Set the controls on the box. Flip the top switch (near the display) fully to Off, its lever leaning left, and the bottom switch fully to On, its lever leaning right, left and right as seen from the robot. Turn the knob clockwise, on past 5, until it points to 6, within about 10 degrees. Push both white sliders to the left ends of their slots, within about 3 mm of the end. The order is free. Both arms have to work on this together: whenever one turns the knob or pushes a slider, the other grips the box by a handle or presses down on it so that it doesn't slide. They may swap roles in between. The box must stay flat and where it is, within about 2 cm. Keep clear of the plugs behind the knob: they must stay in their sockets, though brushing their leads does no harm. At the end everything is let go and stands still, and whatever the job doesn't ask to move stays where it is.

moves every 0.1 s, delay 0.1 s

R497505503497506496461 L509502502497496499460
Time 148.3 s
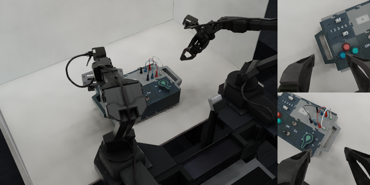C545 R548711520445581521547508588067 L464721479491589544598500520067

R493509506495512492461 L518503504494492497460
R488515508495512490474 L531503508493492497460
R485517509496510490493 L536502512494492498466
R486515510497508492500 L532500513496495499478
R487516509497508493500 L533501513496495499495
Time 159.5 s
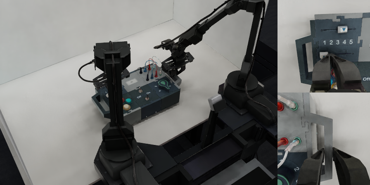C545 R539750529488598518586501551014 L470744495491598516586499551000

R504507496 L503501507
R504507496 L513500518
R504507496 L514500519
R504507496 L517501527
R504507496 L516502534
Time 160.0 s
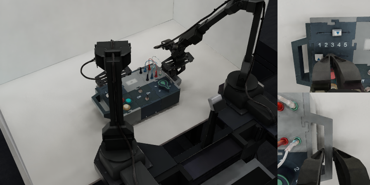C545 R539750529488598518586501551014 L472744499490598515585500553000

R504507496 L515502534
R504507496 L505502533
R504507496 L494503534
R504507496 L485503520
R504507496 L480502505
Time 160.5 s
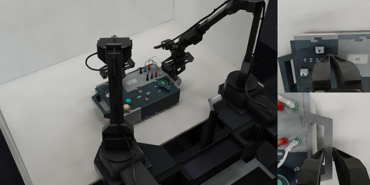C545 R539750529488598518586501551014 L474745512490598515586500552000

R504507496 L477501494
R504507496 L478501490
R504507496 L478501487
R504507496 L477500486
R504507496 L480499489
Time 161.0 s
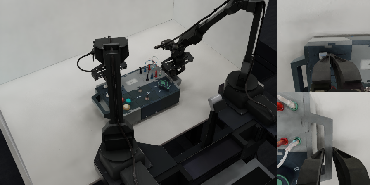C545 R539750529488598518586501551014 L465745509491598515586500552000

R504507496 L483499490
R504507496 L489500494
R505507496 L491500495
R505507496 L500501500
R505507496 L508501503
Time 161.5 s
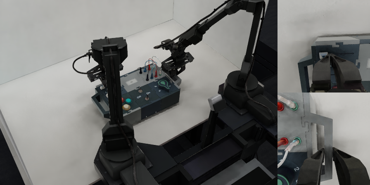C545 R539750529488598518586501551014 L463745507491598516586500551000

R505505496498501498514 L512503503
R505503496498501498514 L515504502
R505491495498500499512 L513506502
R506479495 L510507500
R504468491497500498500 L506508499
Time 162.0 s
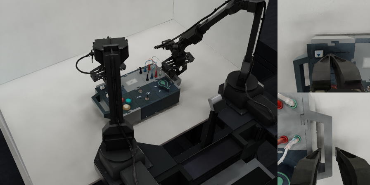C545 R540747528489598517586501551027 L466745508490598516585500553000

R501463488496500497500 L505509499
R499469489496500497500 L504508499
R492478481495500497535 L504508499
R484485473494500496535 L505509499
R484490474495499497522 L505508499
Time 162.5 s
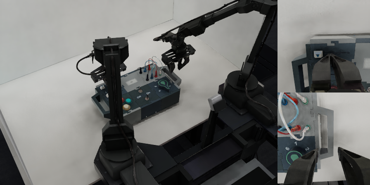C545 R539736523493599511586501550048 L466746508490598516585500553000

R484497476495499497505 L504508499
R486502480496500497500 L505508499
R487504481496501496500 L505508499
R488504483497500497500 L505509499
R491504487497500497500 L505509499
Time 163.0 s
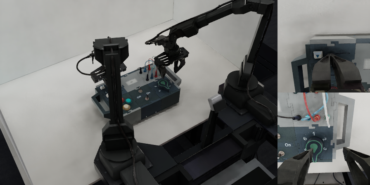C545 R531734512496600505586501551061 L466747508490598517585500553000

R492504491497500498500 L505509499
R493504493497501498500 L505509498
R494503494497501497500 L505510498
R494504494497500497500 L505510498
R494503495497500497500 L504510498
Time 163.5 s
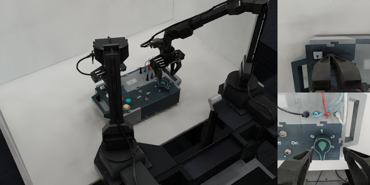C545 R528734510498600502586501551061 L466747508490598517585500553000

R494503495497500498500 L505511498
R496502497 L505511498
R498502498 L505511497
R500502499 L505511497
R500502499 L505511497
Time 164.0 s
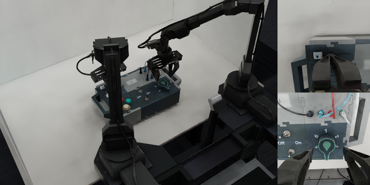C545 R526735508499600499587501550061 L466747509490598517585500553000

R500502499 L505511497
L505511497
L505511497
L505511497
L505511497
R499508500500501500500 L505511497
R498516501500502500500 L505512497
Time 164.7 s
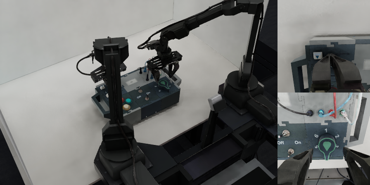C545 R526736508500600499586500551061 L466747509490598517585500553000

R498520501 L505512497
R501522500 L505512497
R503518499 L505512497497500499500
R504515500 L505512497497500499500
R505510500500501498460 L505511497
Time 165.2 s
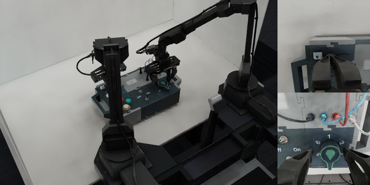C545 R524742508499600499587501550061 L466747509490598517585499553000

R505506499500501499460 L505511497
R505503500500501499460 L505511497
R502502497499501500460 L505511497
R501502497499501500460 L505511497
R502503497499501500460 L505511497
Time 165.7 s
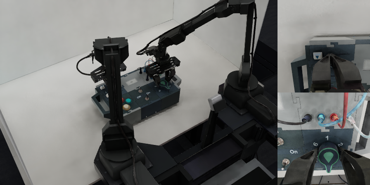C545 R525743509501600500586500550041 L466747509490598517585499553000

R502503498500523500490 L505511497
R502503498500545500490 L505511497
R502502498500557500490 L505511497
R501502497500558501490 L505512496497500499500
R500502497500558501490 L505511497
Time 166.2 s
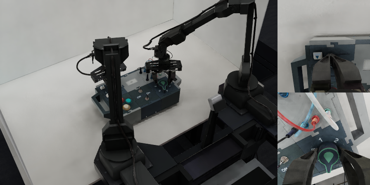C545 R526743509501600500599499488041 L466747509490598517585499553000

R500502497500558501490 L505511497
R499502497500558501490 L505511497
R499503498500559501490 L505511497
R498502498500559502490 L505511497
R498502498501558502490 L505512496497500499500
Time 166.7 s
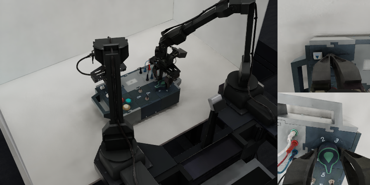C545 R526743509502600499556498417041 L466747509490598517585499553000

R497502499501547502490 L505511497
R497502499501536502490 L505511497
R497502500501520502490 L505511497
R497502500501508502490 L505511497
R497502500501502502521 L505511497
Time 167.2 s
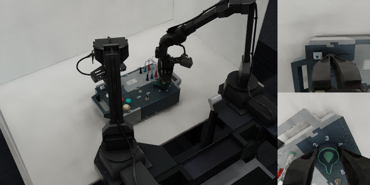C545 R526744508503600499500499400041 L466747509490598517585499553000

R498502501501500502521 L505511497
R498502501501500502519 L505511497
R502502500 L505512496497500499500
R504502500 L505511497
R504502500 L505511497
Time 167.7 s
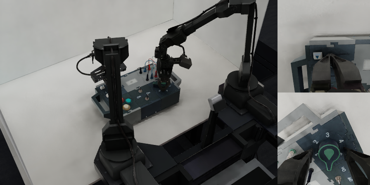C545 R524744508500600500500500400061 L466747509490598517585499553000

R504502500 L505511497
R504493500500501499505 L505512496497500499500
R504484500500501499505 L505511497
R504468499 L506493496
R504456499 L506474495
R508451497 L509456489498500500540
R512451495 L511442489501501500540
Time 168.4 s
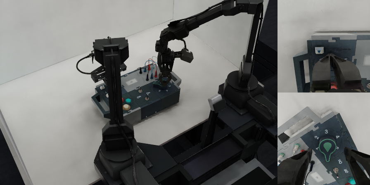C545 R526731508501600500500500400066 L466741505490599513584501554010

R511464495 L512453490502501500540
R508478497 L512469492501501500537
R505489498 L510481494501501500524
R504492499 L509487494501501500510
R503493499 L508490494
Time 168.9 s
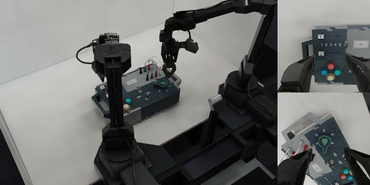C545 R529722506501600500500500400066 L469727501490598515585500553066

R503494499 L508493495
R503494499 L507494495
R503494499 L507494495
R502494499 L507495495
R502496500 L506496496
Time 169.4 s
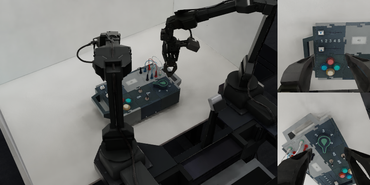C545 R530720506501600500500500400066 L471724499490598516585500553066

R501496500 L505498498
R501497500 L505500499
R501498500 L504501500
R501498500 L504501500
R501498500 L504501500
R501498500 L504501500
R501498500 L504501500
R501498500 L504501500
L503501500
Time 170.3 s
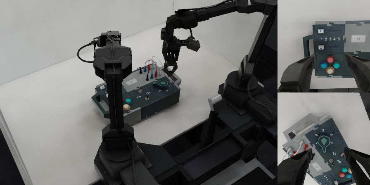C545 R530719506500600500500500400066 L472723498491598515585500553066

L502501500
hold
hold
hold
hold
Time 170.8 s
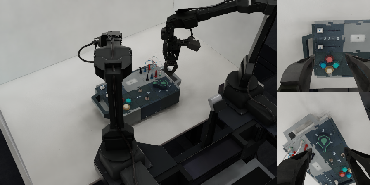C545 R530719506500600500500500400066 L472723498491598515585500553066

hold
hold
hold
hold
hold
